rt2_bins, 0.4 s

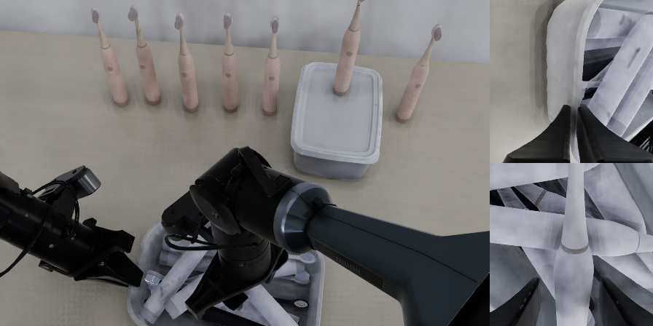R 234 -22 82, -5 -6 -100, 76 -65 0, 43. L 239 132 72, -5 -64 -77, -5 -76 64, 6. Camera -3 -40 727, 54 5 -84, 9 -100 0

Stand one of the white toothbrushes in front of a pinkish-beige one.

0 128 128 130 127 129 128 228 128 128 128 128 128 128 253
